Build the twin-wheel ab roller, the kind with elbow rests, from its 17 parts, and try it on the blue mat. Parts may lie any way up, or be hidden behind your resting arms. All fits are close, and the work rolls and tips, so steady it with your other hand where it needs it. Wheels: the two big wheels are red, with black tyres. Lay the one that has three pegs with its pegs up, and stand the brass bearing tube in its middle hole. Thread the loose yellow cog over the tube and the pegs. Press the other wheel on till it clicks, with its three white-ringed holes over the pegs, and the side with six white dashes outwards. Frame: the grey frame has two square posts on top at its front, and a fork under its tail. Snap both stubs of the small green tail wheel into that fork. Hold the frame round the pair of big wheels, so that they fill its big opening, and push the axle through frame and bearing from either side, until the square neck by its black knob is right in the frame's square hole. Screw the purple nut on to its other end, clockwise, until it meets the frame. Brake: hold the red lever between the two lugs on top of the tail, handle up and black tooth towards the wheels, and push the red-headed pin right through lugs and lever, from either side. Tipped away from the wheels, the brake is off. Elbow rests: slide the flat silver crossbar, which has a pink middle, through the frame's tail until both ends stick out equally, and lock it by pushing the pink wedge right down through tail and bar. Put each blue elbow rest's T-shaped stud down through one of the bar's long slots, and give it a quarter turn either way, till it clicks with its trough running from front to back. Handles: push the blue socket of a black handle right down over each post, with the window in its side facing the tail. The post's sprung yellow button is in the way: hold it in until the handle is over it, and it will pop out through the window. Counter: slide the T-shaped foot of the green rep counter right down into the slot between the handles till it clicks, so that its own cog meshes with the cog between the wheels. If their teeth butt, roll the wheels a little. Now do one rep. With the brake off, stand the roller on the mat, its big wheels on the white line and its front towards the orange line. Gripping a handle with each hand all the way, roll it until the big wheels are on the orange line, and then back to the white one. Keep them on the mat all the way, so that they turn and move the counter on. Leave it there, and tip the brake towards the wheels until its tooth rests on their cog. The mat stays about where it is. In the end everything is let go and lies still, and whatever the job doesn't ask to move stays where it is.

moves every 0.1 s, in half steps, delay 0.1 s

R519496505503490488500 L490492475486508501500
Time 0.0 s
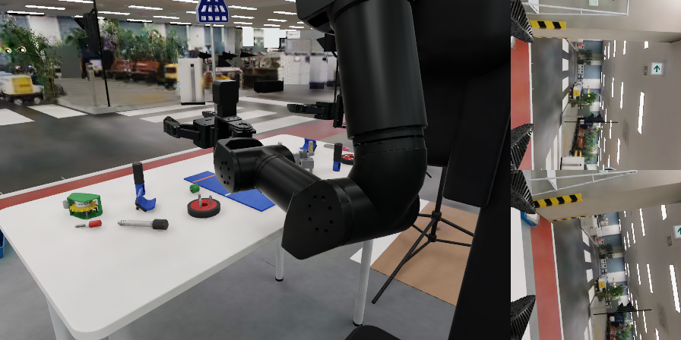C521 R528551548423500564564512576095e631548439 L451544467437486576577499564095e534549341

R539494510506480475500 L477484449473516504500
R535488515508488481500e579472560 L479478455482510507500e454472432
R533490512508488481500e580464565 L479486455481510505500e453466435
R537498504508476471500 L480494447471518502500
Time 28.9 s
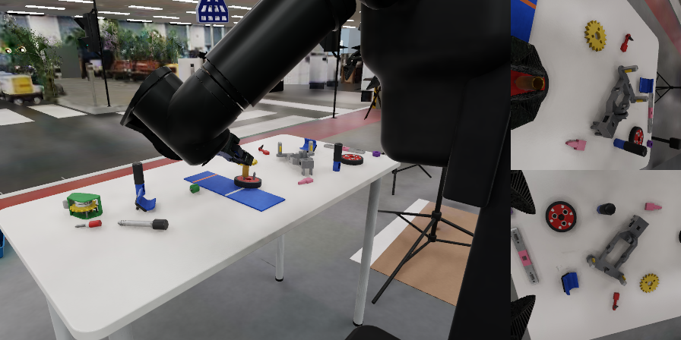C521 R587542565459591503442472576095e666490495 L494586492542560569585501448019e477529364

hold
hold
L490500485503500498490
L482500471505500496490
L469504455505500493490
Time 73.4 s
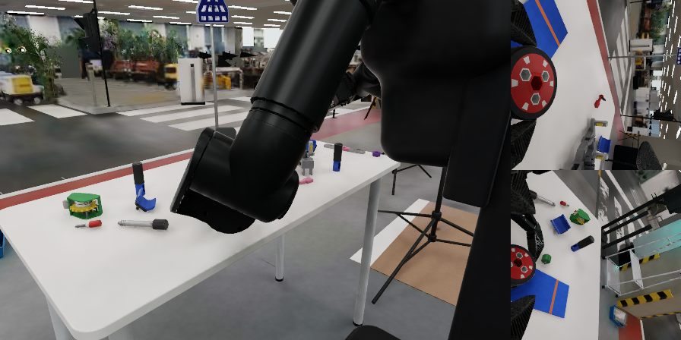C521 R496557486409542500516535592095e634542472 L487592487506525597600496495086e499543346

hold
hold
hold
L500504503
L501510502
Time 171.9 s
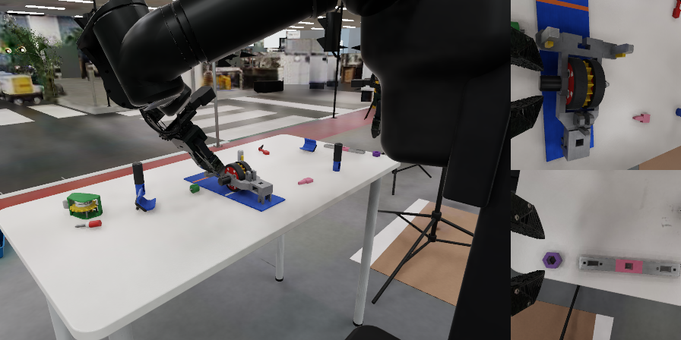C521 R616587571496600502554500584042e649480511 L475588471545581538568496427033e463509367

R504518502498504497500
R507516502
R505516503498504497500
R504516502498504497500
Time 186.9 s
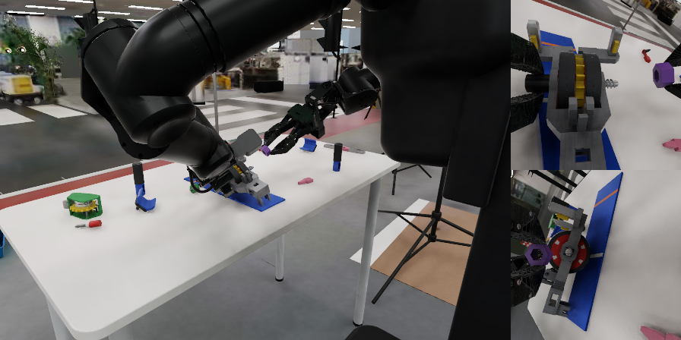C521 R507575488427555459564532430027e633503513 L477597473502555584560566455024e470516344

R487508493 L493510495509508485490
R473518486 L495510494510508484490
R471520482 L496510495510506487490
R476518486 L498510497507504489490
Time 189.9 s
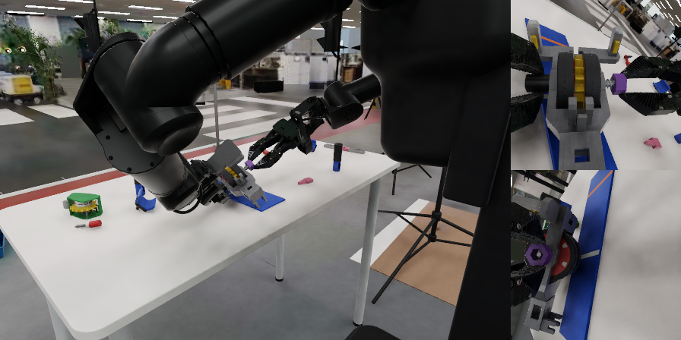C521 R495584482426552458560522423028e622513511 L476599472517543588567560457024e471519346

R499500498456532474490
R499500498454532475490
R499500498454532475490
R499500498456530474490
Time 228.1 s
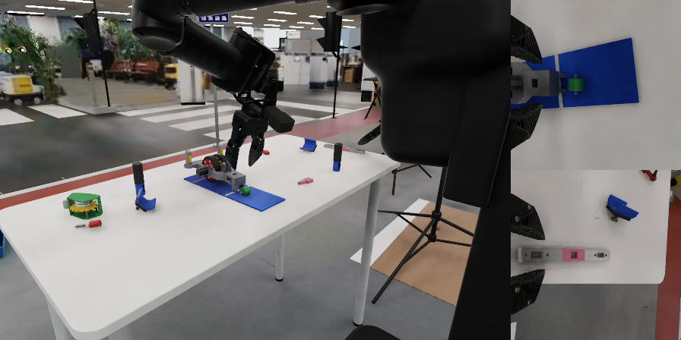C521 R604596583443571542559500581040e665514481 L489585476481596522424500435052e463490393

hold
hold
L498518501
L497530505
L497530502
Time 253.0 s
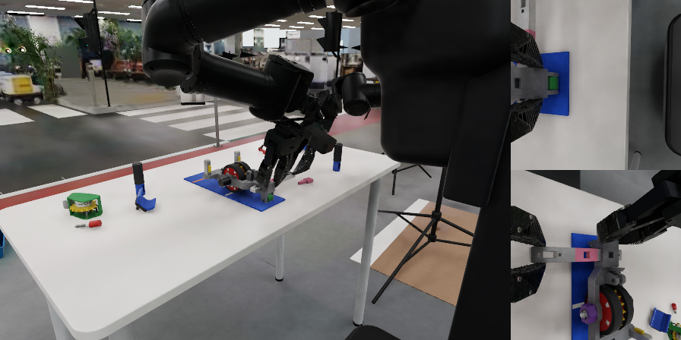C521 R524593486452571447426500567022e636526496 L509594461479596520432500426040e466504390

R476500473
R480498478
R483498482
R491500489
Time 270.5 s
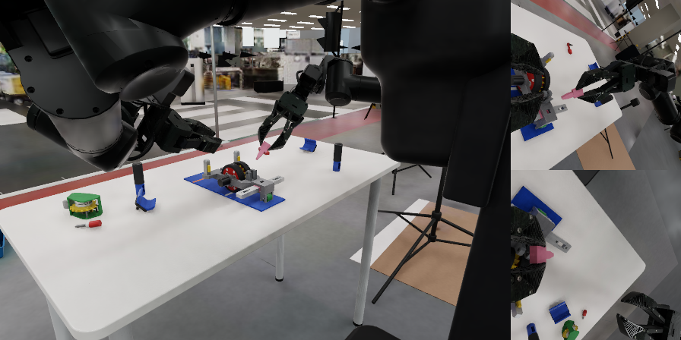C521 R505568469450566444415449517021e623530497 L479554440553532578563547438023e473500321

R492498486528472493490
R493502485528472493490
R493504485529474492490
R495504484529472492490
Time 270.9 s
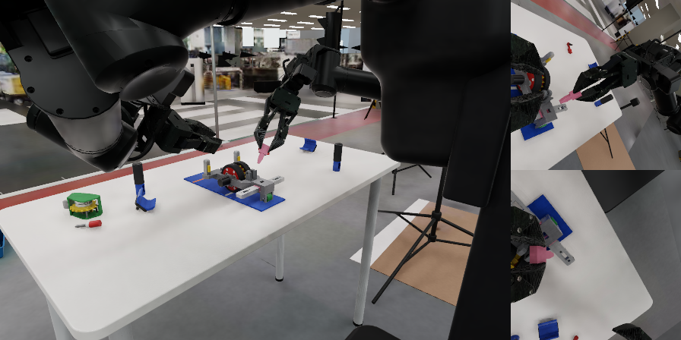C521 R505569467465580451411455490021e612528501 L479554440553532578563547438023e473500321

R493502485528472493490
R493504488527472492490
R494506489528472490490
R494508489529472492490
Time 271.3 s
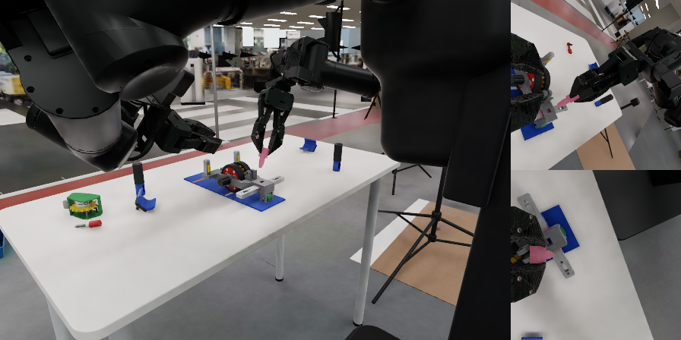C521 R505571465479591463413466465021e601525502 L479554440553533578563547438023e473499321

R495508491529472492490
R497508492529472492490e444460516
R497508492529472492490e442452518
R499510498531472491490
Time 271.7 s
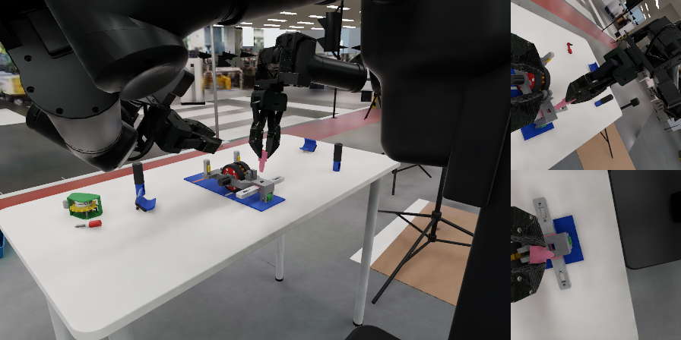C521 R504573464491598480420481443021e590521503 L479554440553533578563547438023e473499321

R498510497530472489490
R496510495521480494490e455464505
R496512495510488497490e473462514
R501514504510492497490
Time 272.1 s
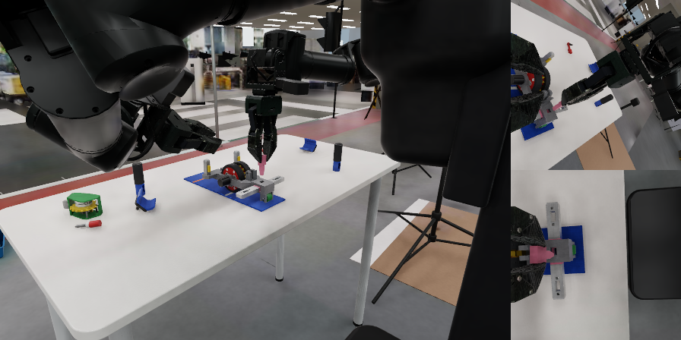C521 R504576464498600495429495429021e581515504 L479554440553533578563547438023e473499321

R501516504509494498490
R500514497508492497490e481476505
R500508497504494499490e483468511
hold
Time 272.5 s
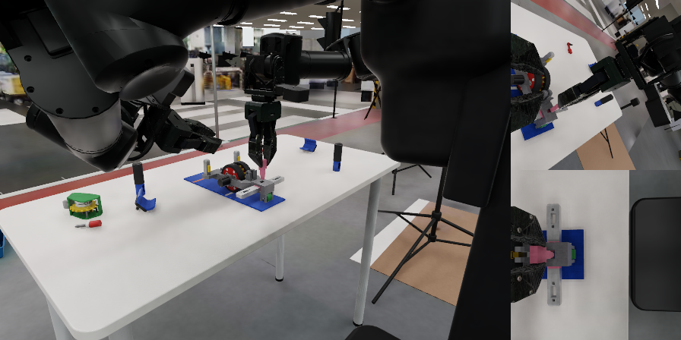C521 R504579464500600500432500427021e579511505 L479554440553533578563547438023e473499321

hold
hold
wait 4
R500504503497500500490
R498508504
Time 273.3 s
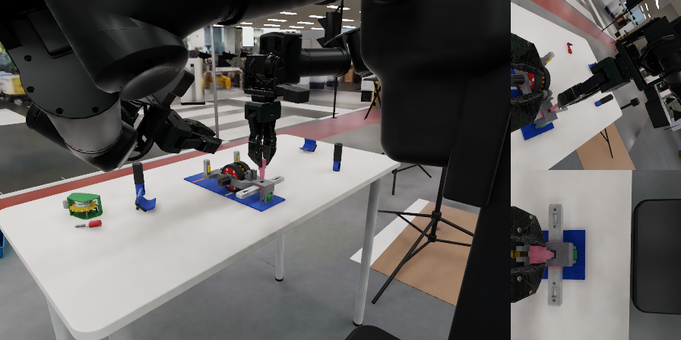C521 R504579464499600501433500426021e578509506 L479554440553533578563547438023e473499321

R498508507
R500506503e499482508
R501510502e497480510
R501510507
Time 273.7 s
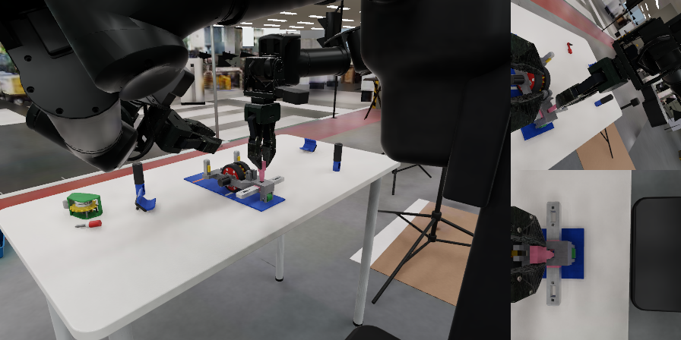C521 R504580464499600499433499426022e578507507 L479554440553533578563547438023e473499321

R500512503
R498512501
R500508500
R500504497e501494504
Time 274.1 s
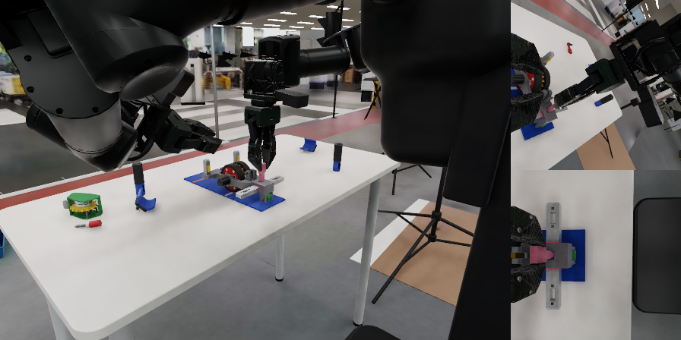C521 R504582465499600500433500426022e577506507 L479554440553533578563547438023e473499321

Re501492504
hold
hold
hold
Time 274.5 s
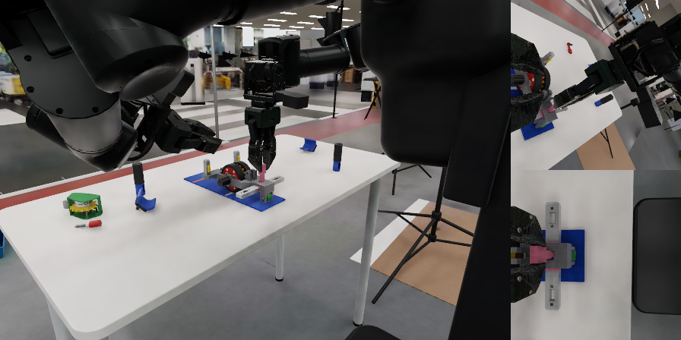C521 R504582465500600500433500426022e577506507 L479554440553533578563547438023e473499321

hold
R499508498
R499518498
R501522502
R504520502
R501516502
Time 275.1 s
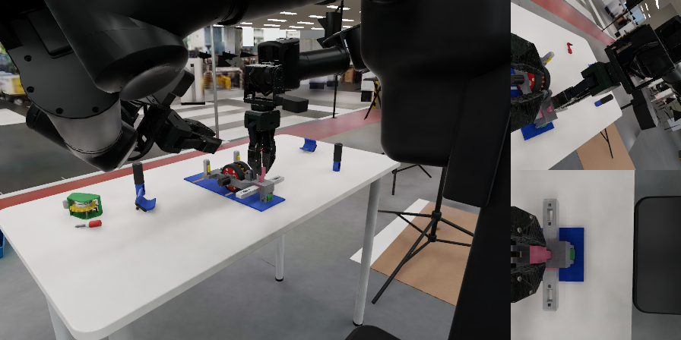C521 R504585465499600500433499426022e577506507 L479554440553533578563547438023e473499321

R501516502
R501516502
R501516502
R503510500
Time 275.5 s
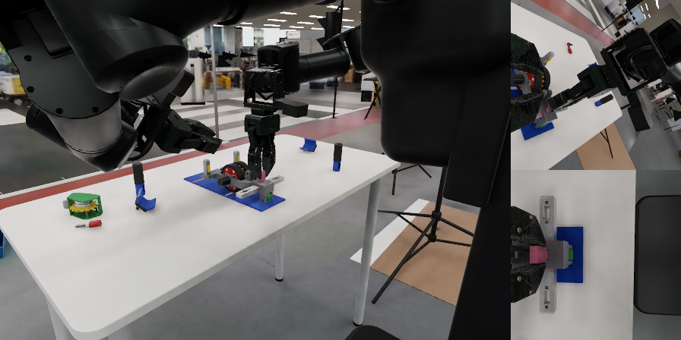C521 R504587465499600500433499426022e577507506 L479554440553533578563547438023e473499321

R501506502
R501504502
R503504500
R503504500
R501504502
R501504502
R502504499
R502504499
R503504500
R503504500
R503504500
R503504500
R500502500
R500500500
R500500500500500500514
R500500500500500500511
R500500500500500500509
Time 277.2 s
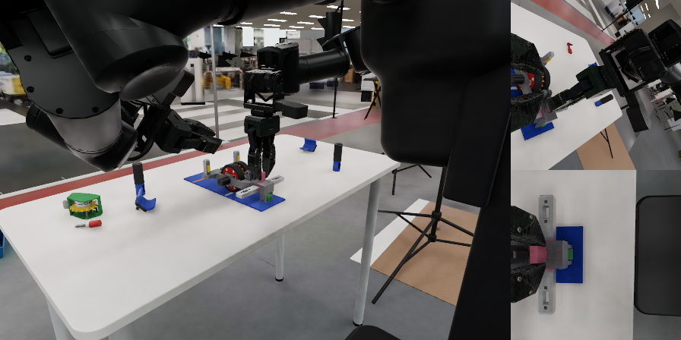C521 R504588465499600500433499426025e577507506 L478554440553533578563547438023e473499321

hold
hold
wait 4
R502456512504502502500
R503414520507502505500
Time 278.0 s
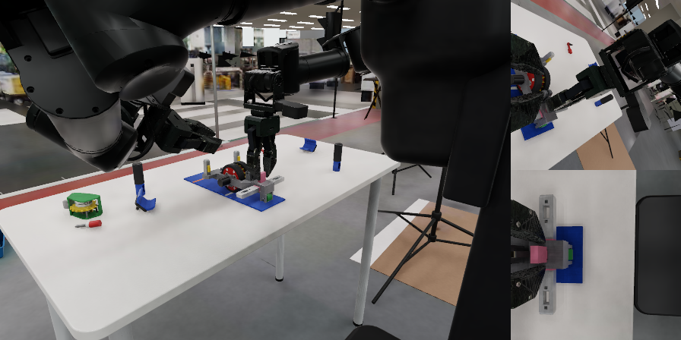C521 R504587465500600501433500426031e577507507 L478554440553533578563547438023e473499321

R499426547509502511500
R502464567512504511500
R511486578513506510500
R507490548509504508500e529474520
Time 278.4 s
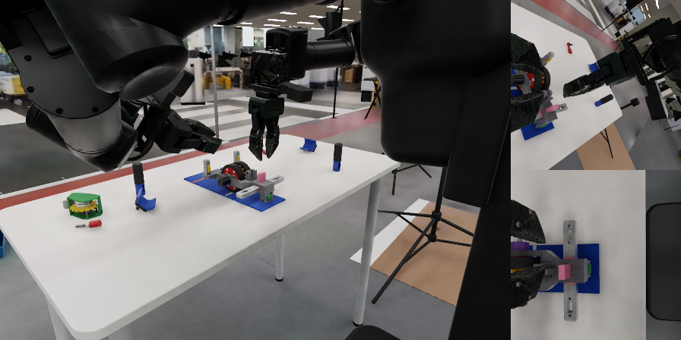C521 R505576475494600508431501427031e582502511 L478554440553533578563547438023e473499321

R509496549508504507500e531476519
R510500564510504510500
R514504581513506510500
R513502551508504507500
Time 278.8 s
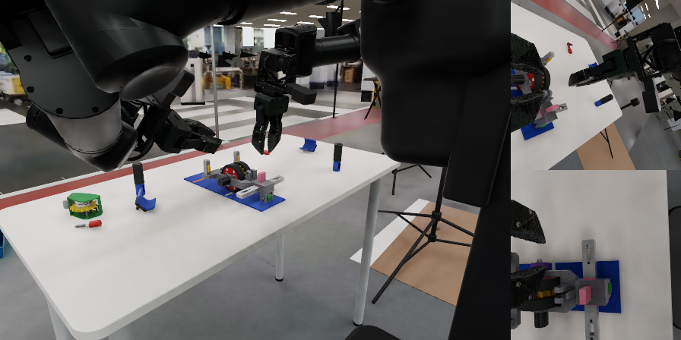C521 R506576486488598515429502430031e589499515 L478554440553533578563547438023e473499321

R511504550508504507500
R509508562510504510500
R516512574512506508500
R515508547508504504500
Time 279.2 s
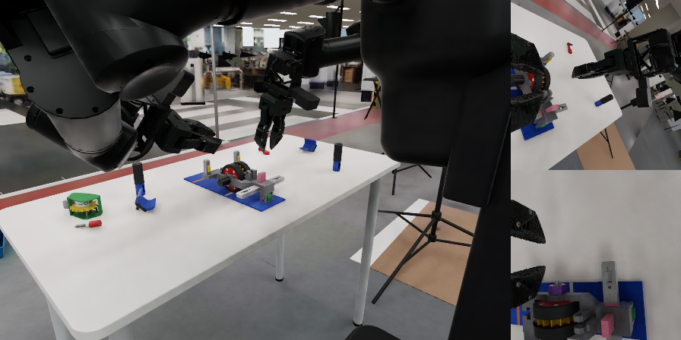C521 R508577498482596522427502432031e596498517 L478554440553533578563547438023e473499321

R513508548508504504500
R510512561510504510500
R516516574512506508500
R516512549508504504500
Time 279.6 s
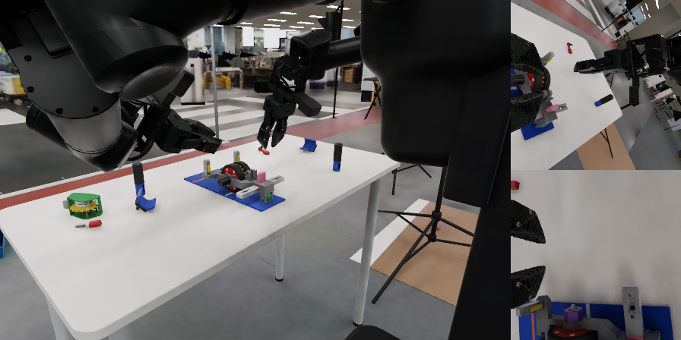C521 R509579510477593529425502434031e602497518 L478554440553533578563547438023e473499321

R513510548508504507500
R511512562510504510500
R519516575512506508500
R514512550507504505500
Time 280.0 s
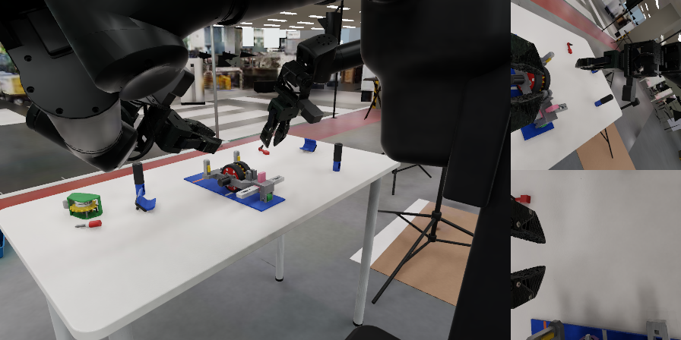C521 R511581521472589536423502436031e607497518 L478554440553533578563547438023e473499321

R513514548507506505500
R509514562511506507500e522514495
R516520574512506508500
R513514548507504505500
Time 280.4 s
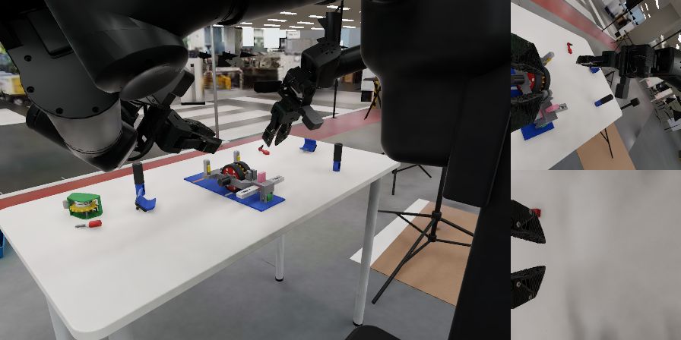C521 R512583533469585543421503439031e611498518 L478554440553533578563547438023e473499321

R514512550508506504500
R507514563512506508500
R514522576512506508500
R514518550507504505500
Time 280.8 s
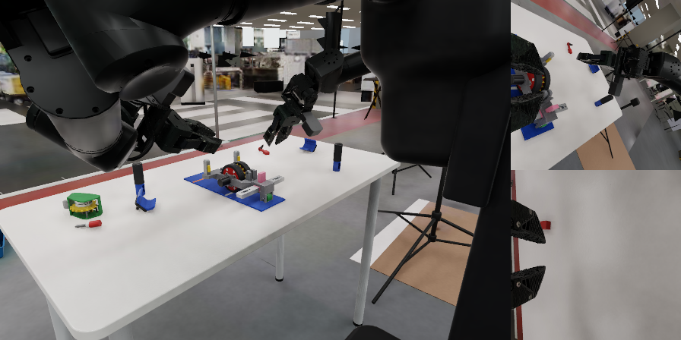C521 R513586545466579550419502441031e614500517 L478554440553533578563547438023e473499321

R511516550508504507500
R505518560510506510500
R512524567511508507500
R509520547508504504500
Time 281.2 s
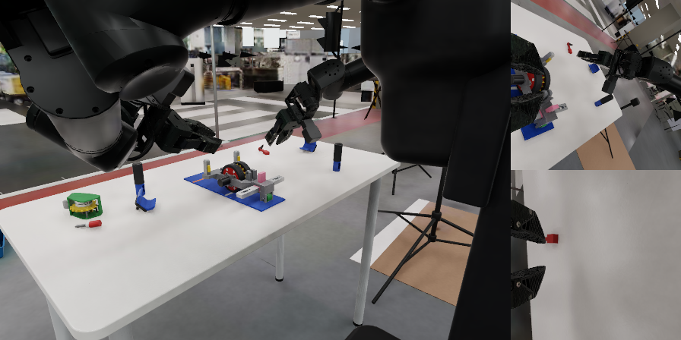C521 R515589557463574557417501444031e616502517 L478554440553533578563547438023e473499321

R501520533505502503500
R496520531505502503500
R497520528505502503500
R496516521505502503500
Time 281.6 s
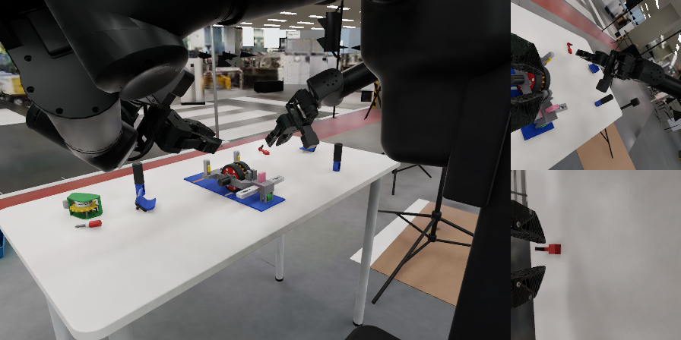C521 R515592564462570561416501446031e614504516 L478554440553533578563547438023e473499321

R498514517
R497512512
R498508514501502502500
R497508512
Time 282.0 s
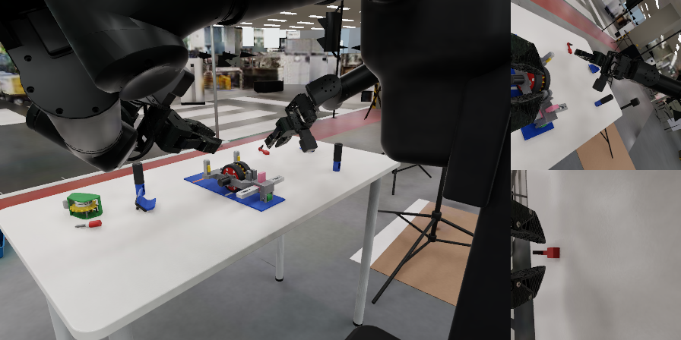C521 R514594568461568562415501447031e612506515 L478554440553533578563547438023e473499321

R496510511502500503500
R497508512
R501508504
hold
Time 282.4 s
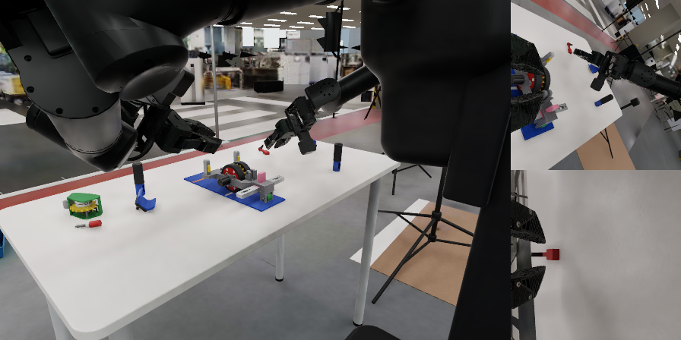C521 R514596570460566563415500447031e611507515 L478554440553533578563547438023e473499321

hold
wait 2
R493510511
R488518520
R488520520
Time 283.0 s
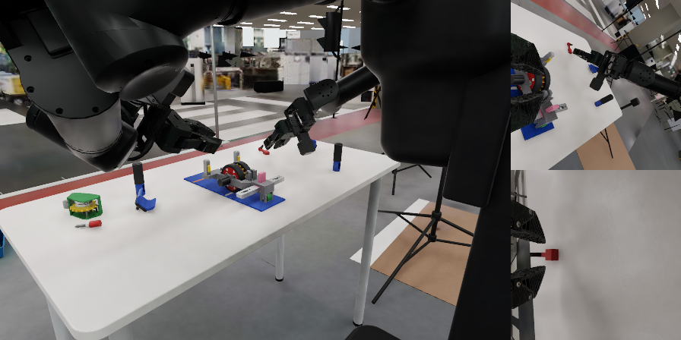C521 R513597572460566563415500447031e610507515 L478554440553533578563547438023e473499321

R493514511
R493512508
R493512508
R495512509
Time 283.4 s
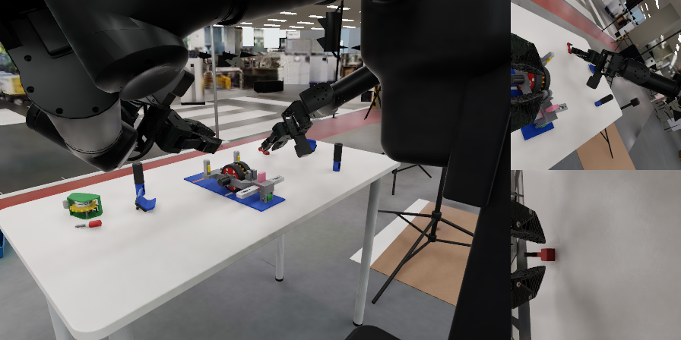C521 R511600575460566564415500447031e606509514 L478554440553533578563547438023e473499321

R495512509
R495512509
R493512508
R497508505
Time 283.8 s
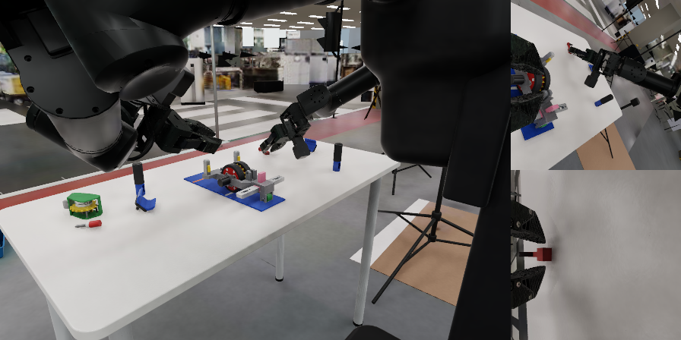C521 R510602577460566564415500447031e604510513 L478554440553533578563547438023e473499321

R498504501500502500469
R500502500500502500469
R500500500500500500478
R500500500500500500484
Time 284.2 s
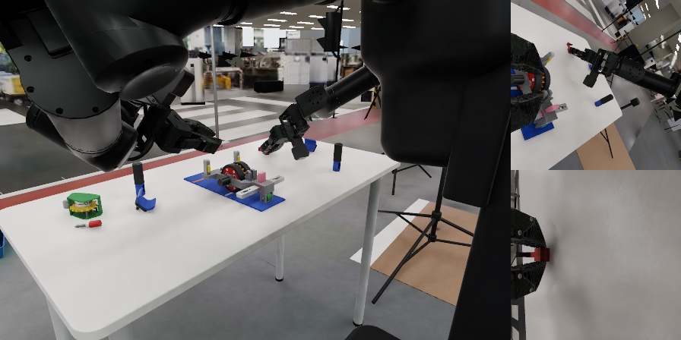C521 R509603577461566564415500447017e603511513 L478554440553533578563547438023e473499321

R500500500500500500484
R502500499500500500484
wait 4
R501472494498500497490 L482508497493502511500
R501442489495500494490 L464516493487504518500
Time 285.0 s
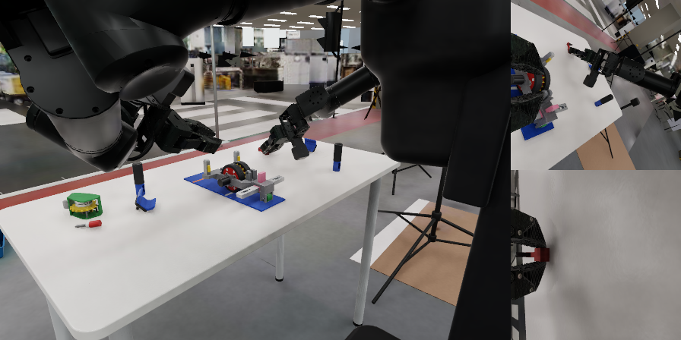C521 R510602576461567563415501447017e603510513 L478555440553534578562547437023e473499321

R493420491495498497490 L453512496486504521500
R487430474493498495490 L453512496486504521500
R488446453491496492490 L456512496486504521500
R484450438487494490490 L456512496486504521500
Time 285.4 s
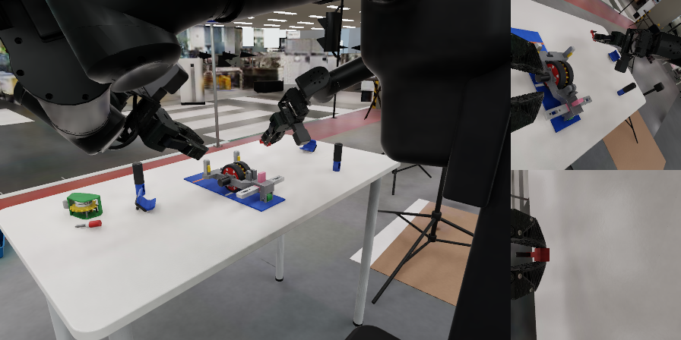C521 R510592571465573559415503447017e606503516 L470559438550550571553548430023e472498322

R490462465492498493490 L472506500493502513500
R485464466493498495490 L470504501493502513500
R492472445490496490490 L463514496488502517500
R483462434488494492490 L456512499486502521500
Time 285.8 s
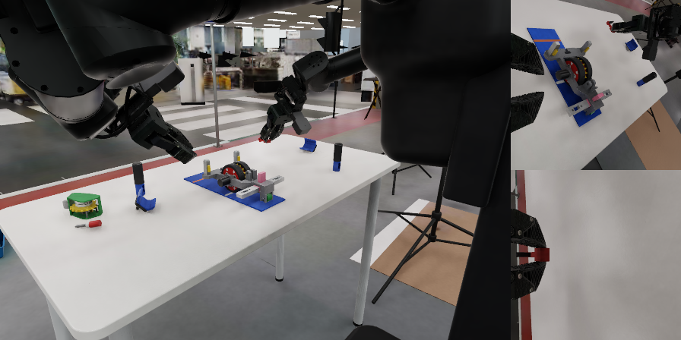C521 R509586561470579553417505445017e606499518 L463562436545561565546547424023e471497323

R485472458493496495490 L472506500493502513500
R485474456493496495490 L473502501493504513500
R489474438490496490490 L465514495488504517500
R481466428487494490490 L459512500488504520500
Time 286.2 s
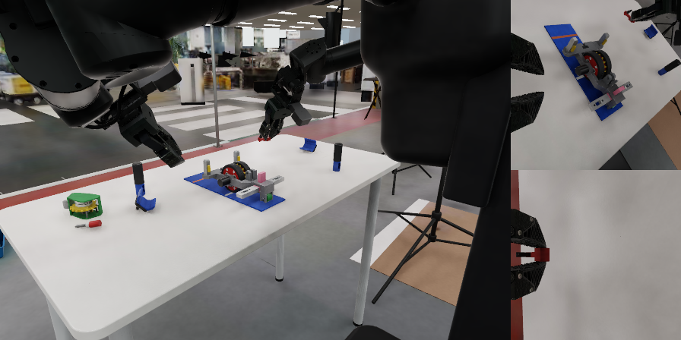C521 R509582550475585547418507443017e605497518 L457565435538571559538545420023e470497325

R482474455491496495490 L473506501493502513500
R484476457492496496490e483504498 L471504502493502513500
R488478440488496492490e479504496 L463512496487504518500
R483476424485494491490 L459512497485504520500
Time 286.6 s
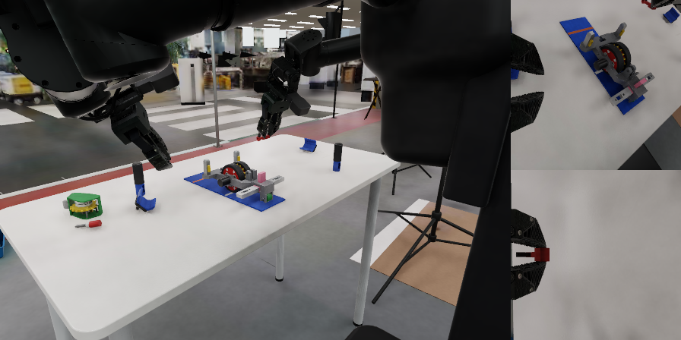C521 R508577539480590539420508441017e602496518 L450568433530580551531543415023e469498327

R485480453492496493490 L473506501492502512500
R487478454493496495490 L474508500493502513500
R488478440488496492490 L465516495488504517500
R484474426485494491490 L462516497487504518500
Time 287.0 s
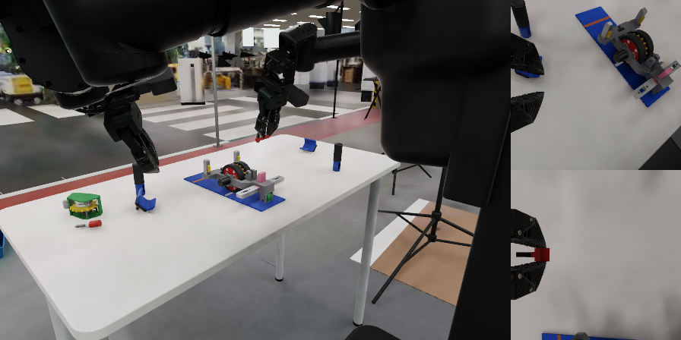C521 R507575528485594532422508438017e597496518 L443571432522587544525538411023e468499330

R484480454492496496490 L476508502492502512500
R487482454493496495490 L477508500492502512500
R490480439488496492490 L466516496488504517500
R483474427485494491490 L462518497485504520500
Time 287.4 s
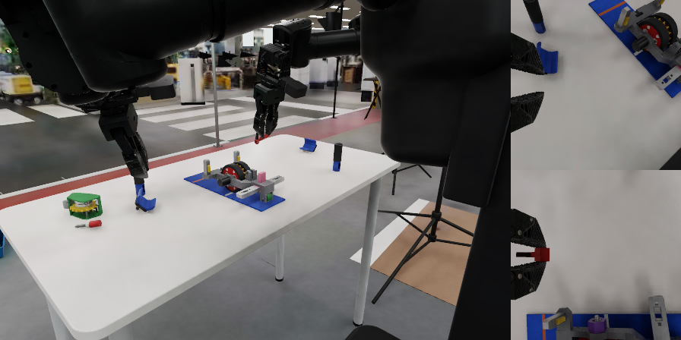C521 R506571516490597524424508436017e593495517 L436574431512593536519533408023e467501333

R487480454491496495490 L474510500492502512500
R487482454491496495490 L476510502492502512500
R491482441488496492490 L465518495487504518500
R485478427487494493490 L465520497487504518500
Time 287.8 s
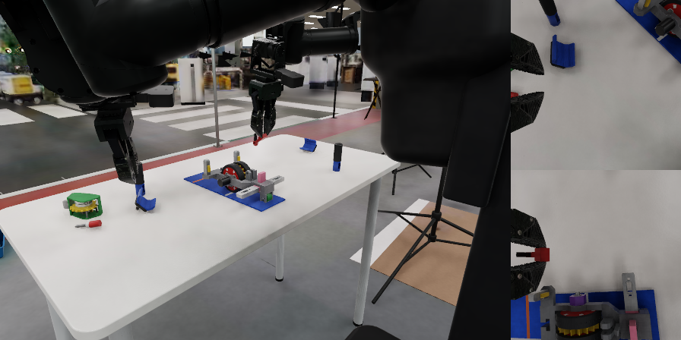C521 R505568504496599515426507433017e587495516 L429577429502596527513527405023e466502337

R488484453492496496490 L477512500492502512500
R488486453491496495490e472480494 L477512500492502512500
R490486439488496492490e464476490 L469518496488504517500
R486484432488494492490 L465522497485504520500
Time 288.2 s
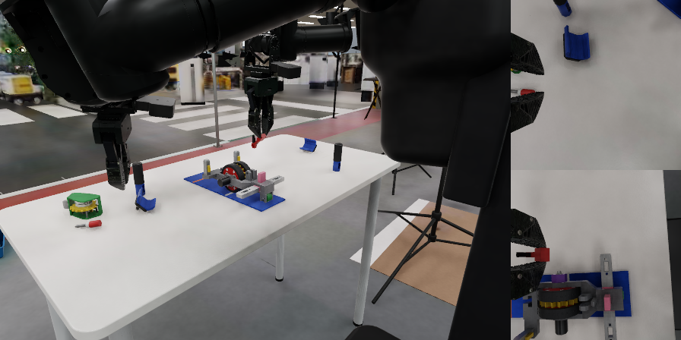C521 R503566492501600506428505430017e582493514 L423580428491598519508520402023e465504340

R491490456492496493490 L479514499490504513500
R491494453491498495490 L480516501492504512500
R492494442489496493490e467482488 L472522497488504517500
R490496436488494492490e463478486 L476524499488502514500
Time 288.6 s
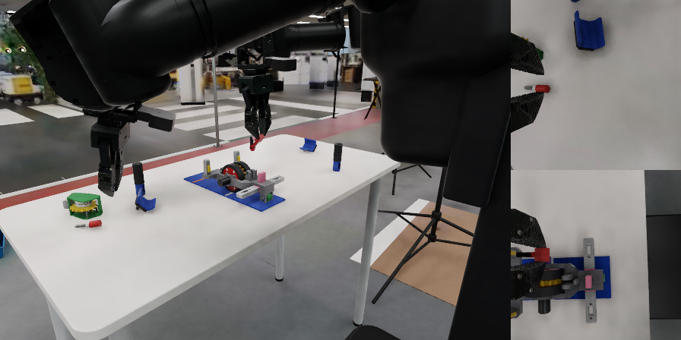C521 R502564481506600498430503428017e576492512 L417584427480597511504512401023e465506344

R491496453492496493490 L480518501490502510500
R492508468495498497490 L480518501492502512500
R495518478495498497490 L486520501493502511500e505518516
R499522483495498497490e487492493 L491520502493502508500
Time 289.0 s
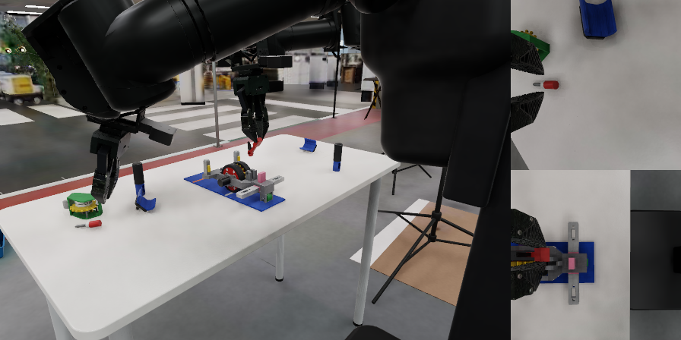C521 R501565472511599492432502426017e571490509 L412588427471596505501506400023e464508347

R499518486e488488494 L496516501494502505500
R498510494499498498490 L496512501495502504500
R495510491 L496512501497502505500
R495512491 L494510502497500505500
